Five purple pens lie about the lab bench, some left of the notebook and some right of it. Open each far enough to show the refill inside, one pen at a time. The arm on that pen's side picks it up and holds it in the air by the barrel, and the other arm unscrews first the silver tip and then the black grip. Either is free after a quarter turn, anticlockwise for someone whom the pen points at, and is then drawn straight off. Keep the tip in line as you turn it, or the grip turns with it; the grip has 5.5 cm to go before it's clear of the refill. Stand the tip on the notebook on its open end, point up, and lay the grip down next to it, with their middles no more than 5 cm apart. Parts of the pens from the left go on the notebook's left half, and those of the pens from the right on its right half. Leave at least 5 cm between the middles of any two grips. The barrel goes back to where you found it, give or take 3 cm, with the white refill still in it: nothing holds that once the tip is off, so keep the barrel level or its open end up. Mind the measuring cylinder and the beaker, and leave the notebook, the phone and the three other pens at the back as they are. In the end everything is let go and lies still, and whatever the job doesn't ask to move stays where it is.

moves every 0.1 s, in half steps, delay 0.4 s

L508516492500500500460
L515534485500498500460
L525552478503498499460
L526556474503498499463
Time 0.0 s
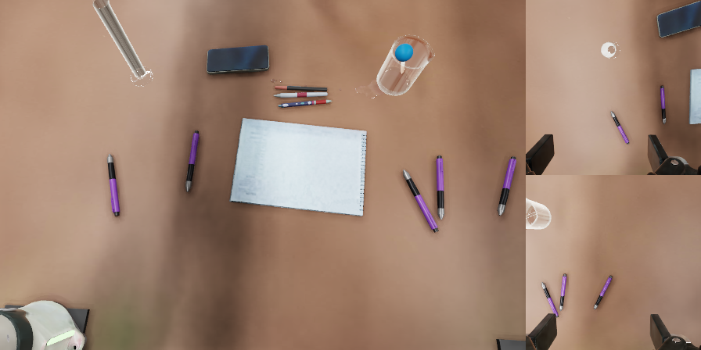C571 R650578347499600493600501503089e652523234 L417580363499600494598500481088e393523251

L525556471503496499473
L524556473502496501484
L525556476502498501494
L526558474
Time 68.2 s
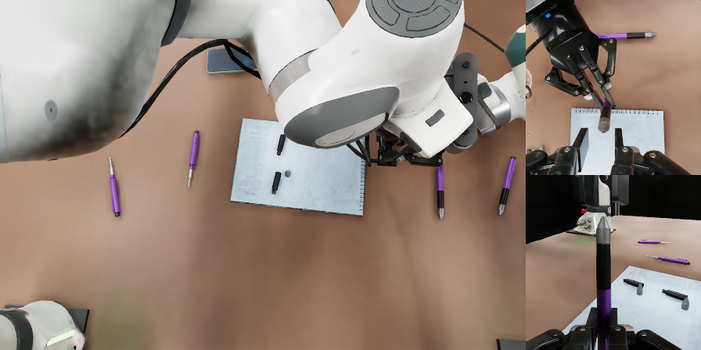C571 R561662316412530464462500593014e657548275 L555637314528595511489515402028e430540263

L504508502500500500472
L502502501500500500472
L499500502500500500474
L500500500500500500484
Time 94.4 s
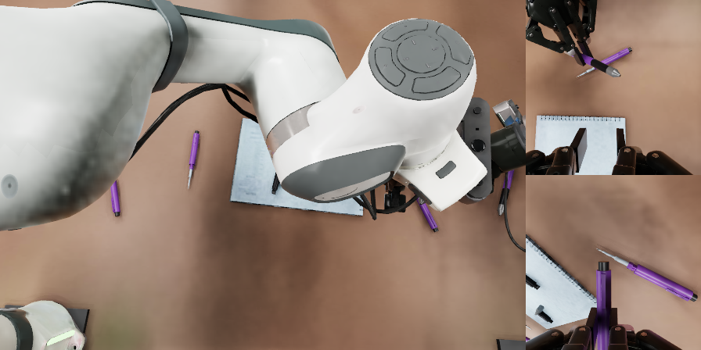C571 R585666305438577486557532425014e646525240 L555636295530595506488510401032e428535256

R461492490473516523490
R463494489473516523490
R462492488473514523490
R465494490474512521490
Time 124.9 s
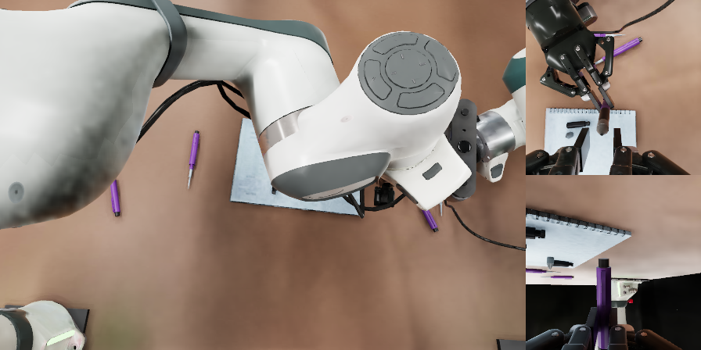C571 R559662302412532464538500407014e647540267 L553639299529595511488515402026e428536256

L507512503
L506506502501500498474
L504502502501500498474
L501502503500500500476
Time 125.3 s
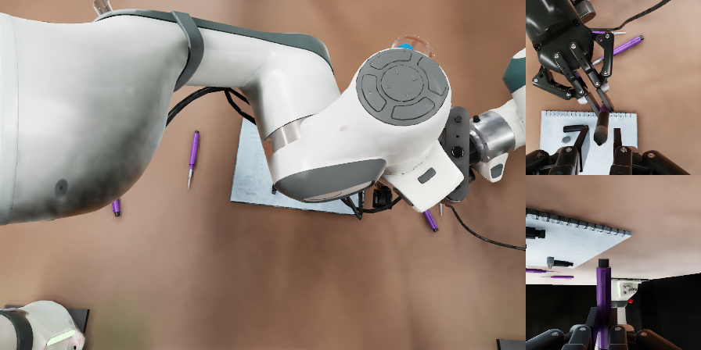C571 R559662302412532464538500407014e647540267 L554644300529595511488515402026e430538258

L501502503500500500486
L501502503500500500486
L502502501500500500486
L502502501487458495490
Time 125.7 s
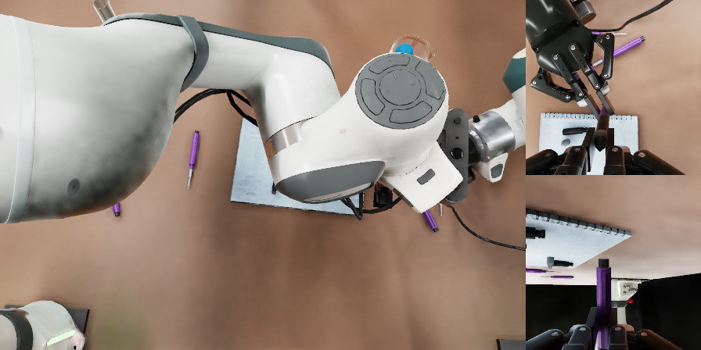C571 R559662302412532464538500407014e647540267 L555645300530595511488515402014e431538258

L500502500473416491490
L500502500472404490490
L499500497472404490490
L498500499472404488490
L498502499471404488490
L498502499471404488490
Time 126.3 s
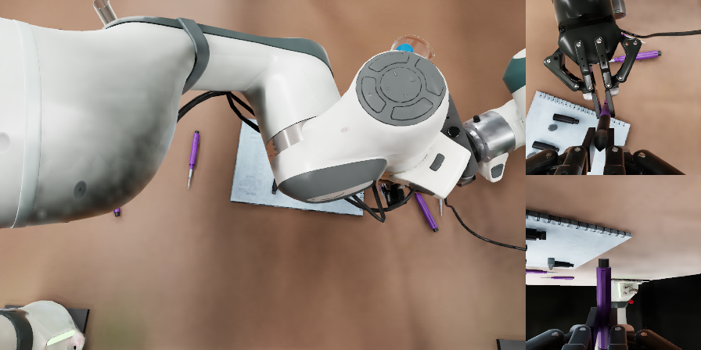C571 R559662302412532464537500407014e647540267 L555645300529595511529502404014e432538257

L498502499470404489490
L498502499472404490490
L498502499472404490490
L496492498485446494490
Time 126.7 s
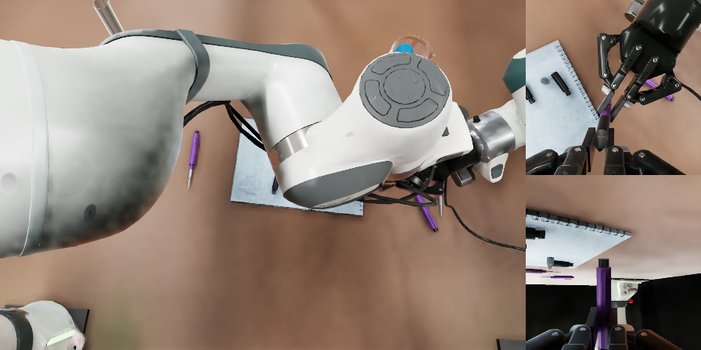C571 R559662302412532464538500407014e647540267 L555645300530595511584480450014e434538253

L493482497496488498490
L486466496
R502506501 L483454495
R503506499 L490470494
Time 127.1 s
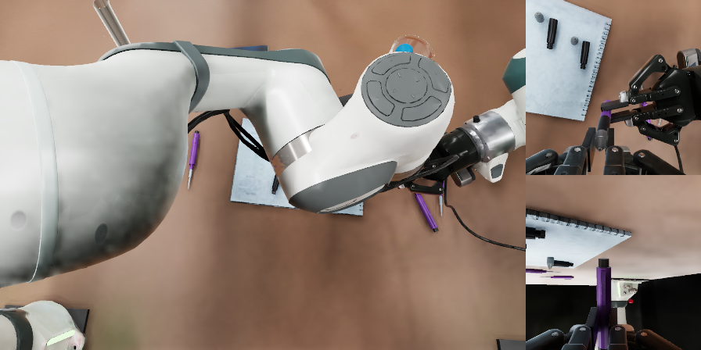C571 R559662302412531464538500407014e647540267 L555645300529595512594469517014e435538250

L495492496
L501506498
hold
L501494498
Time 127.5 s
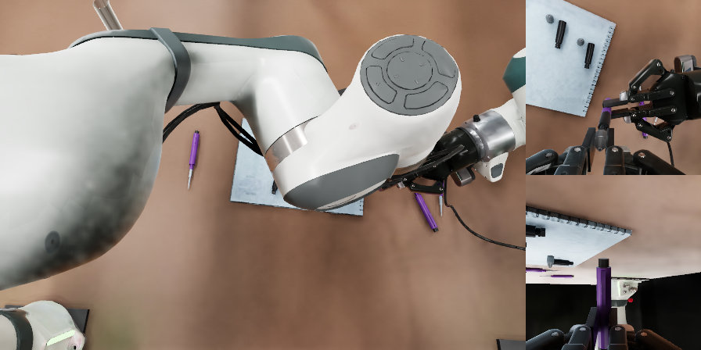C571 R559662302412531464538500407014e647540267 L553638300529595512593469519014e432535248

hold
hold
hold
hold
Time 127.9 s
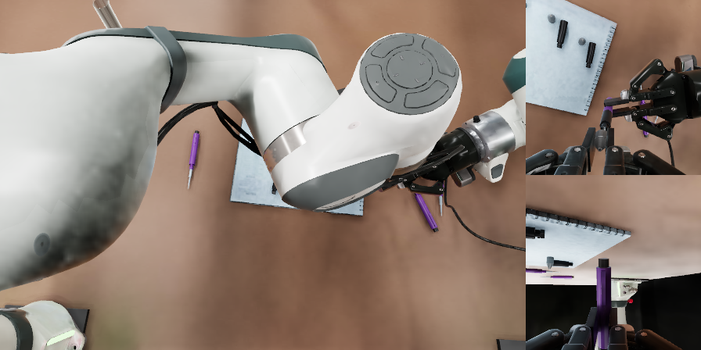C571 R559662302412532464538500407014e647540267 L553639299529595512593469519014e431535248

hold
L485502511501506503490
L468504519502512505490
L450506531502520510490
L446506531503528512490
L447510532503530512490
L449514533502528512490
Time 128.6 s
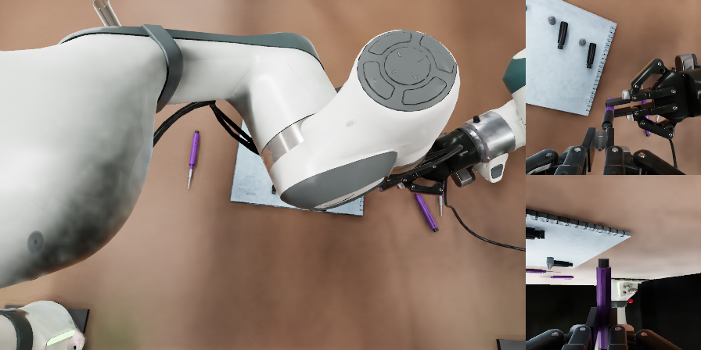C571 R559662302412532464538500407014e647540267 L551639300528595511594470516014e430534248

L453528528502528512490
L459538524502528512490
L471554516502528510490
L480562516502530512490
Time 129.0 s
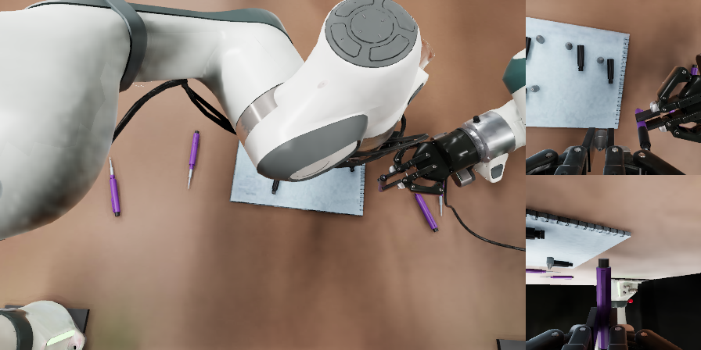C571 R559662302412532464538500407014e647540267 L540641307522597509598478496014e427533250

L490564513502530510490
L495562511500530511490
L498562506500530511490
L498564506500528511490
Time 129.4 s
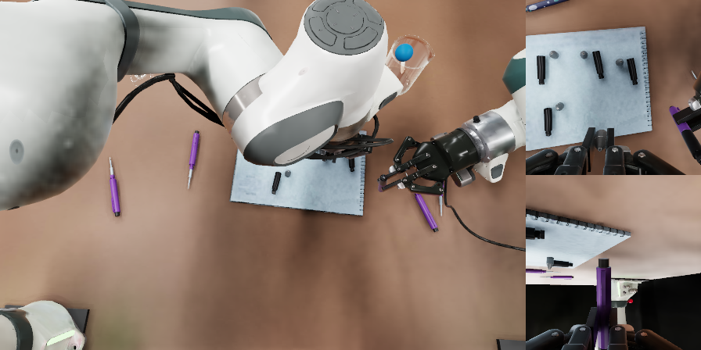C571 R559662302412532464538500407014e647540267 L531649311515599506596487475014e427534254

L500564504501528509490
L500564506498530510490
L501558507499526508490
L500550506499520508490
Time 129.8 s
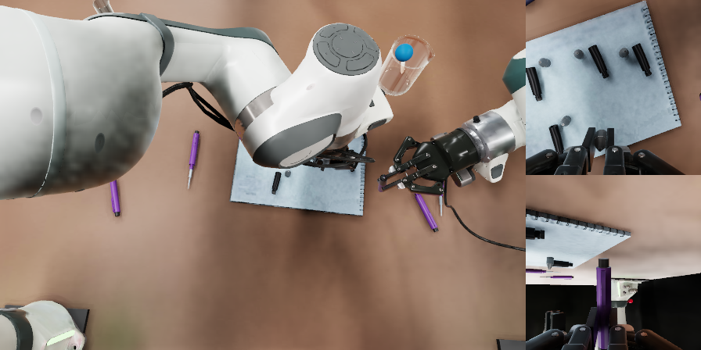C571 R559662302412532464538500407014e647540267 L529663312508600503589494454014e433540259

L500538504500516504490
L501520503499508502490
L502518505
L502518505500502500490
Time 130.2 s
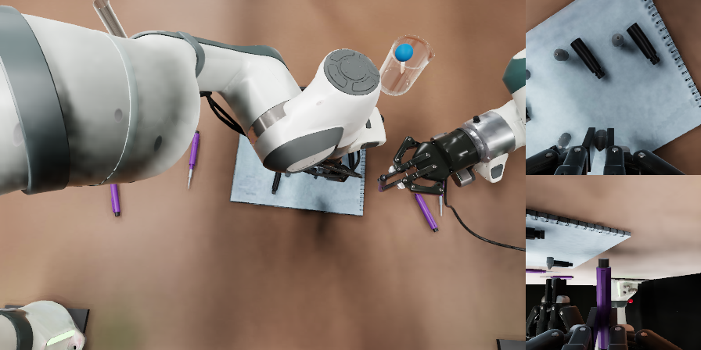C571 R559662302412532464538500407014e647540267 L528676313502600500578499437014e438547263

L503524503
L503520503
L500514504
L500514504502502501490
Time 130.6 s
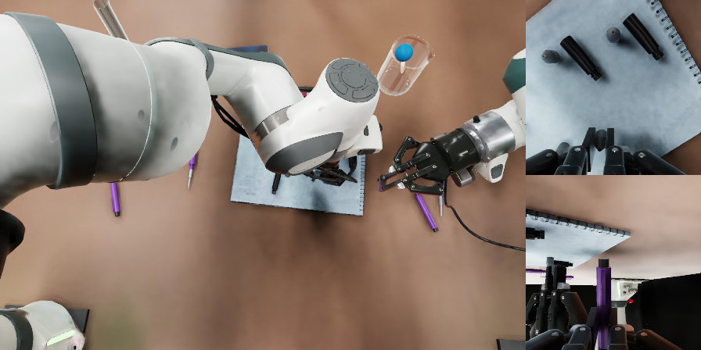C571 R559662302412532464538500407014e647540267 L528680313500600500574500433014e440550265

L500516504
L503516503
L503508503
L503502503
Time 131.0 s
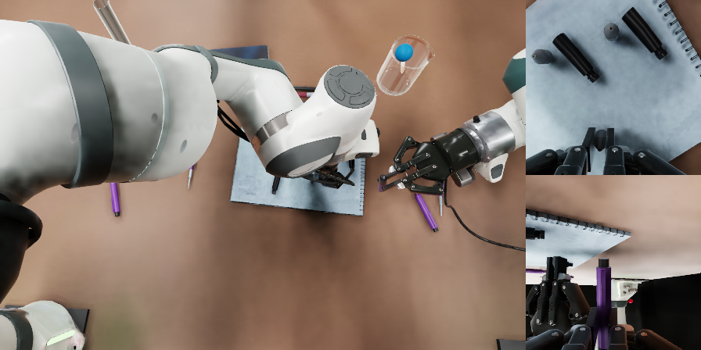C571 R559662302412532464538500407014e647540267 L528684313500600499574499433014e441551266

L501502503500500500514
L501502503500500500514
L501502503500500500514
L501502503500500500507
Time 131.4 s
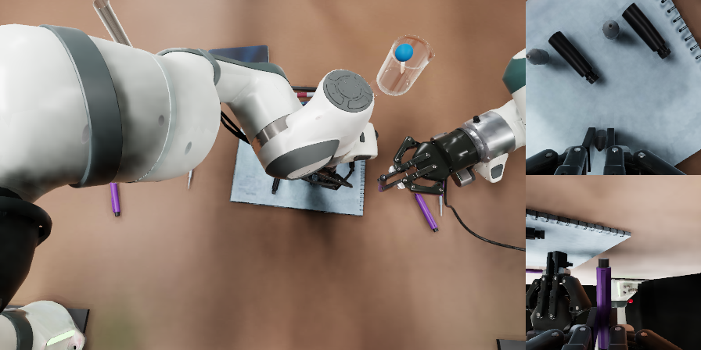C571 R559662302412532464538500407014e647540267 L528686313500600499573500432014e441552267

hold
hold
L499480502
L500458500
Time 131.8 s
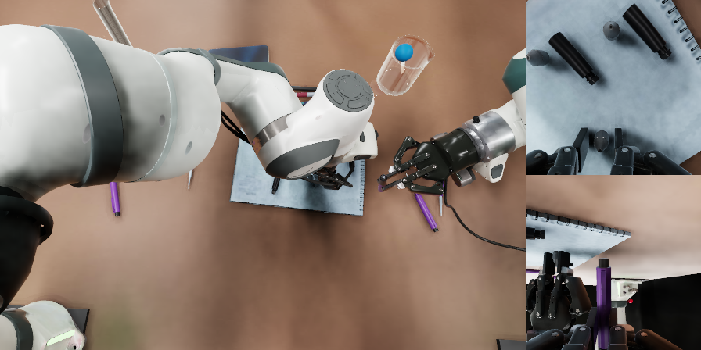C571 R559662302412532464538500407014e647540267 L528686313500600499573500432028e441552267

L501432498501506498500
L500424496502512496500
L500428494503524493500
L500430494504534491500
L503430493506536490500
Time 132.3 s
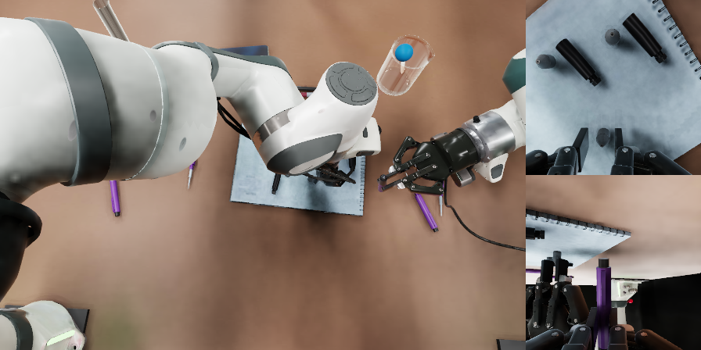C571 R559662302412532464538500407014e647540267 L529681314500600500573500431028e440550266

L504428495506536490500
L508430490508536490500
L511430489508536490500
L518434484508536490500
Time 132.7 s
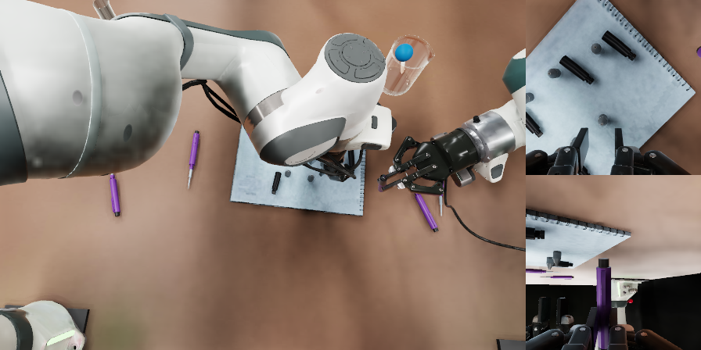C571 R559662302412532464538500407014e647540267 L530665313506600502558499418028e433542262

L525438482508536490500
L537452474511536489500
L545462469511536489500
L549480466512532492500
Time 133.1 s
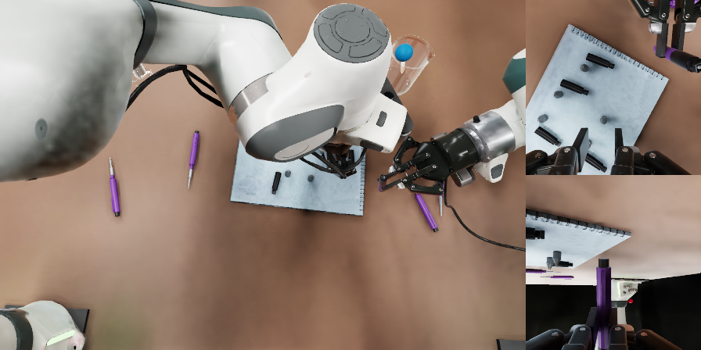C571 R559662302412532464538500407014e647540267 L533650312514599506533501406028e427536259

L543490475510526496500
L537498479509522495500
L522500490503512497500
L514498493503506499500
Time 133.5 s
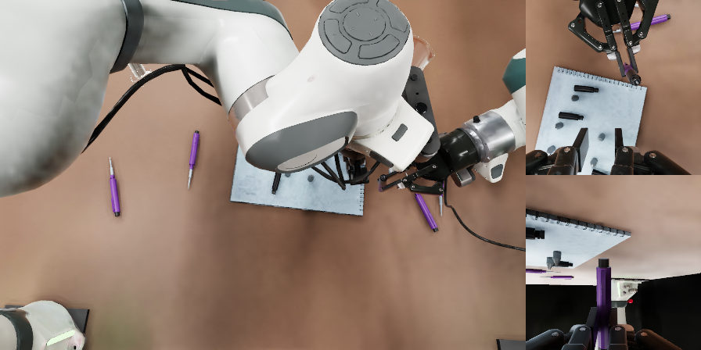C571 R559662302412532464538500407014e647540267 L541640306523597509507508401028e424533256

L516496492503504499500
L521498487503504499500
L515500489501504498500
L514500493
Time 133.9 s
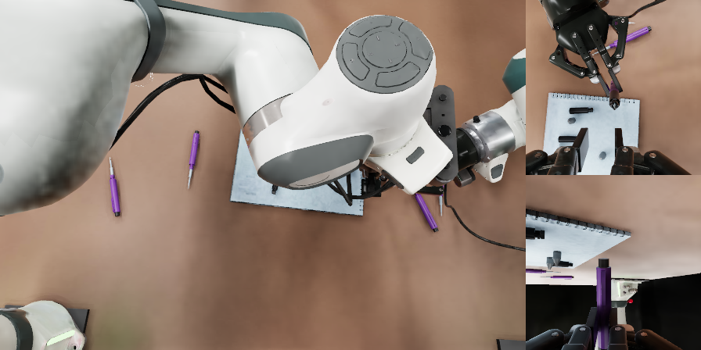C571 R559662302412532464538500407014e647540267 L547639303527596511494513401028e426534256

L514498493501504498500
L514498493
L512500492503504499500
L509500495
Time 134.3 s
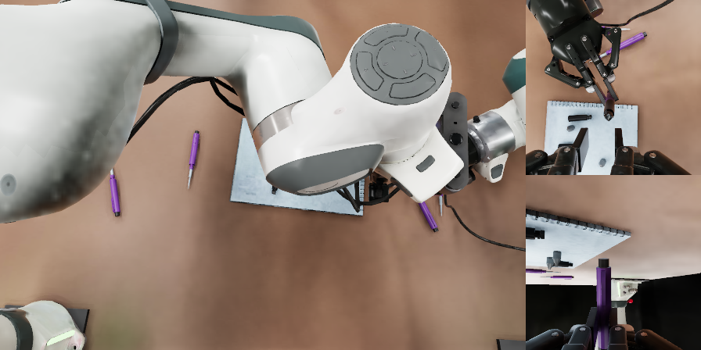C571 R559662302412532464538500407014e647540267 L550639301528595511491514401028e427535256

L503500497
hold
hold
hold
